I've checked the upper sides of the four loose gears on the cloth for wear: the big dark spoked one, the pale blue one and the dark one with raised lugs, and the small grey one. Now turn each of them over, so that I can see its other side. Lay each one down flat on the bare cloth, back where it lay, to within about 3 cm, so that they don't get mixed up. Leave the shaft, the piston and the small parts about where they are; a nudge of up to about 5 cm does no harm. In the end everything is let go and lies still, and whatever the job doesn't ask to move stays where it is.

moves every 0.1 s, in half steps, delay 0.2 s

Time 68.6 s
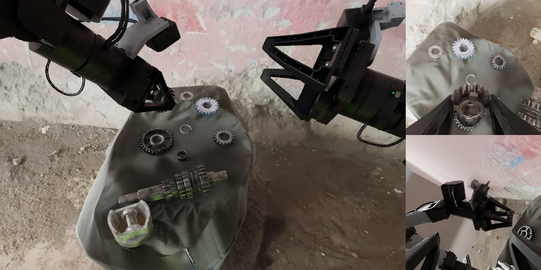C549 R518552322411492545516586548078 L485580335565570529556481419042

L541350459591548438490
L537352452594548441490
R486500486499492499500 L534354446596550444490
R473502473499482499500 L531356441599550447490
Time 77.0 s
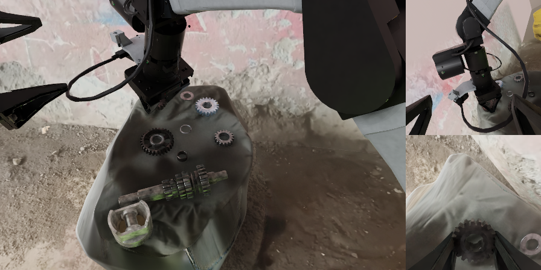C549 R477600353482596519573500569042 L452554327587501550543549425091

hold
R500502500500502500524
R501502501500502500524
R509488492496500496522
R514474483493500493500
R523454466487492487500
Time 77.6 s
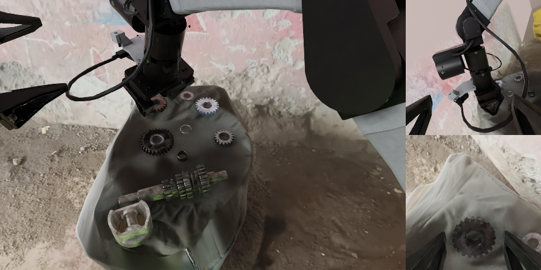C549 R477600353482597519573500568064 L452554327587501550543549425091

R527438456486484486500
R519428448487468484500
R510422436489454483500
R502432425487444482500
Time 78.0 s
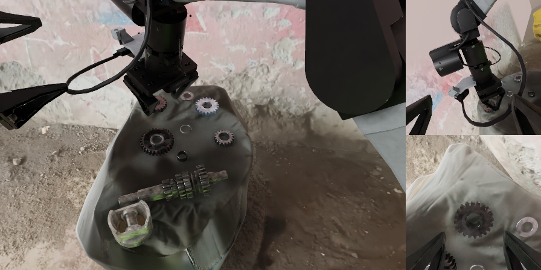C549 R481596349488598512571500570064 L452554327587501550543549425091

R499452414486440480500
R504478411483446477510
R510494417483452477510
R507492442487464484515
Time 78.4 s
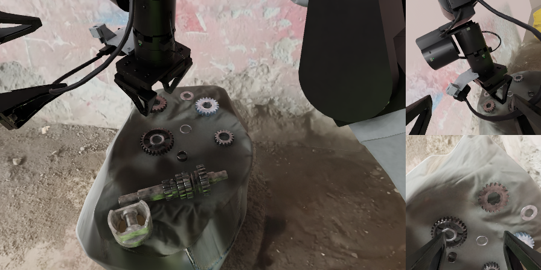C549 R479588339494600505551499586069 L452554327587501550543549425091

R504494462492474489510
R504494479496482493505
R504496487497488494500
R504500490497492494500
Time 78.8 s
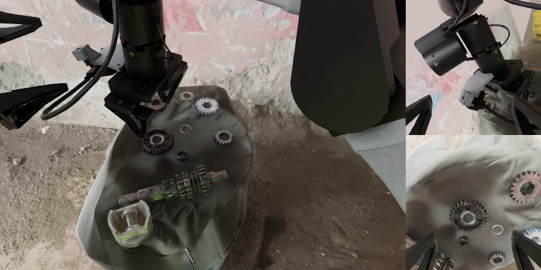C549 R479588333499600501540500592083 L452554327587501550543549425091

R504500490496492496500
R503500492497492497500
R503500492497494497500
R503502492497494497500
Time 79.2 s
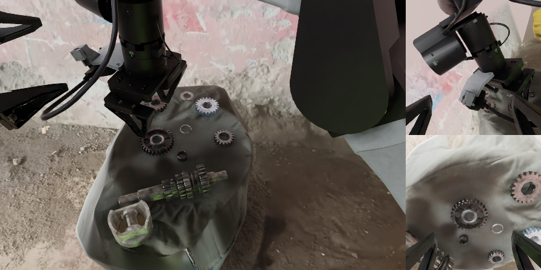C549 R479587333499600500538500593083 L452554327587501550543549425091

R501502493
hold
hold
hold
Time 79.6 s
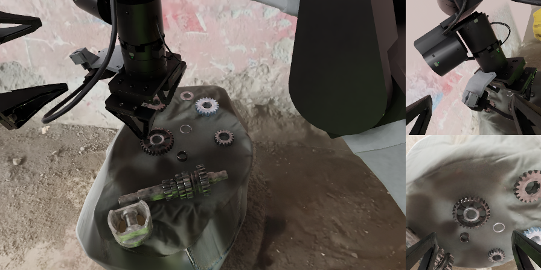C549 R480588332501600499535501594083 L452554327587501550543549425091

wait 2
R487512510506502506500
R476526518510502510500
R483550511507502507500
R493562499503502503500
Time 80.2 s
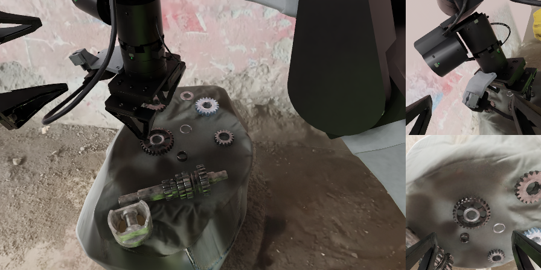C549 R479590332499600500535500594083 L452554327587501550543549425091

R500556494501502501500
R500544497501502501500
R496524501
R497514503503502503500
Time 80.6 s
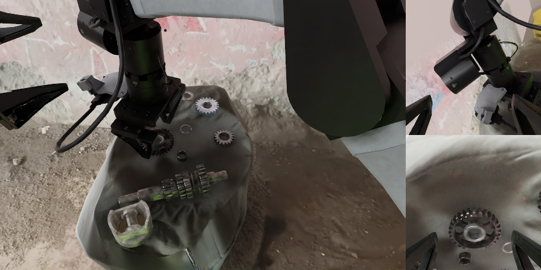C549 R480600330502600498535502594083 L452554327587501550543549425091

R499508501
R499504501
R500504500
R501504499
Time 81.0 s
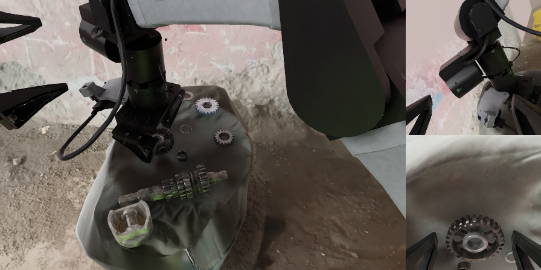C549 R479601331501600499535501594083 L452554327587501550543549425091

R501504499
R501504499
R501504499501502501483
R501502499501502501483
R503502500500502500460
R501500501500502500460
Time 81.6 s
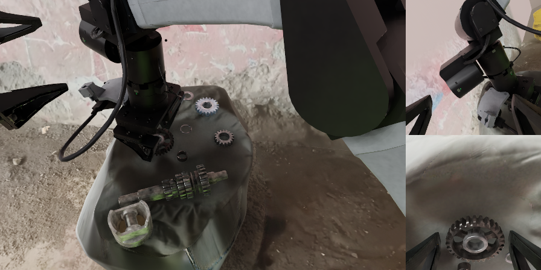C549 R479601330501600499535500594067 L452554327587501550543549425091

R484484507500508508460
R467466513503514517460
R459436515506526537460
R450408518507534555490
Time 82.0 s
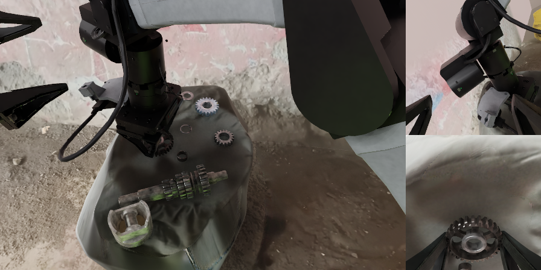C549 R479601331499600499538501592057 L452554327587501550543550425091

R462388510505540571490
R466370511507546581490
R472368514505548588490
R467370518504546592490
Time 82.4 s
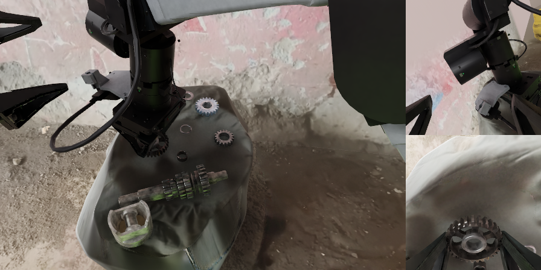C549 R479594327477597500554513583057 L452554327587501550543550425091

R463376514501542595490
R465374510500536596490
R467366507500530599490 L513500490500506500500
R469354506500524602490 L527502482500514500500
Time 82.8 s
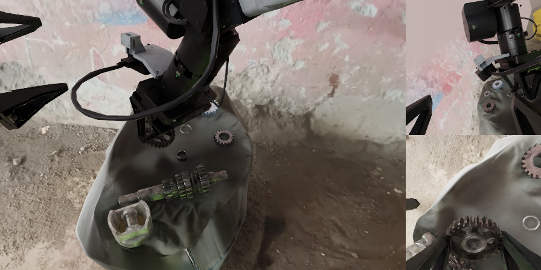C549 R482586323446584506565537567057 L452554327587501550543550425091

R476344501501516606490 L548502463500524500500
R480336494501510609490 L567502448500532500500
R490332484503498607490 L577502435500538500500
R496326476504490606490 L581498431500540500500
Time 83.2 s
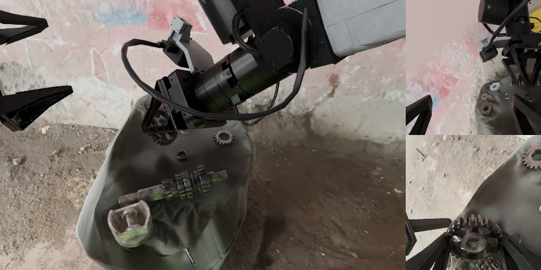C549 R484578319422562510556562554057 L457554324590501544538550422091

R506332469505480599490 L584498434501540499500
R517342458508474591490 L585500438500540500500
R520368460510470575490 L581502454500538500500
R521388465511470562490 L576506472496534501500
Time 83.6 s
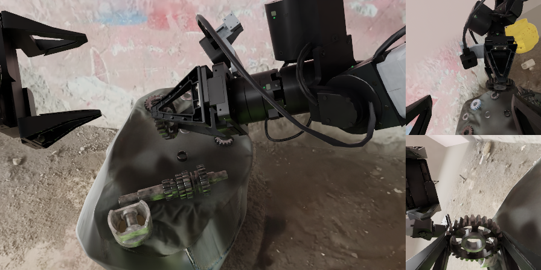C549 R488568314404528506528585545057 L470554314597500524521551417091

R514410480514476545490 L562502492497526500500
R510436490514482531490 L548500497500520500500
R506444494517486523490 L528502500500512500500
R503452500518492516490 L516500499499508501500
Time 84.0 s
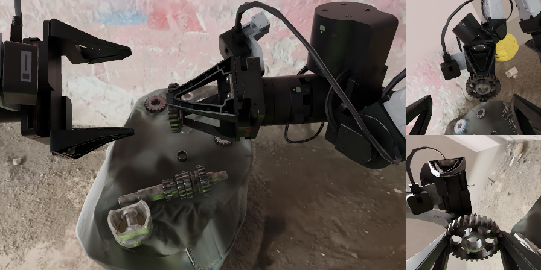C549 R491560310400506496504591542057 L481554310600501510508550414091

R503458503518494513490 L510500499
R501462504517496511490 L510500499
R503464506517498511490 L510500499
R501466507518498510490 L508500497
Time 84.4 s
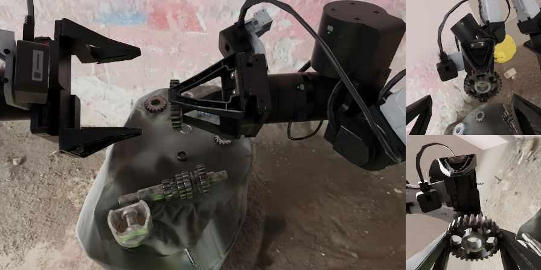C549 R491559309400504494501591542057 L481554311600501509508550414091

R501470507516500507490 L507502499
R500476506511500506490 L504504499
R499480504510500504490 L501506499
R499482504510500504490 L501506499
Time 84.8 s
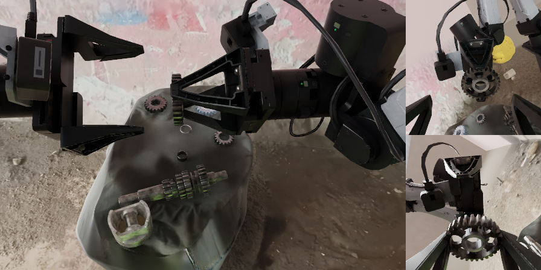C549 R491557309400502494499589545057 L482554310600501507506550414091

R499488504506500503490 L500504500
R500492503
R500496500
hold
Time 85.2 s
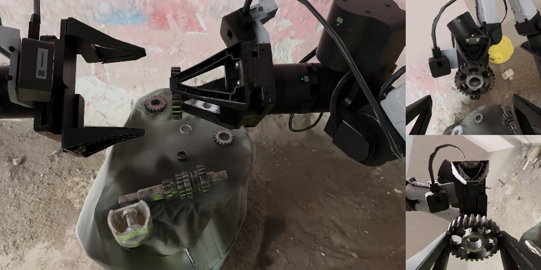C549 R491555310400500493497588548057 L482555310600501507505549413091

hold
L517500503501496499500
L533500507501492499500
L548498506501494499500
L549492510503494497500
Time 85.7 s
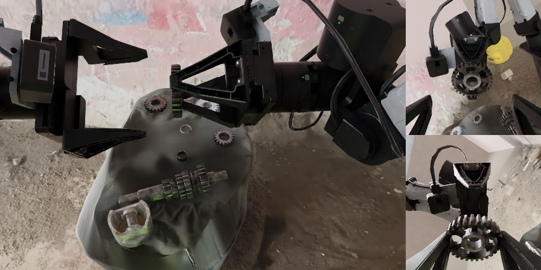C549 R491555310400500493497587549057 L485556309600502505503549413091

L538490513503494497500
L527492513503494497500
L513492513503494497500
L506492511503494497500
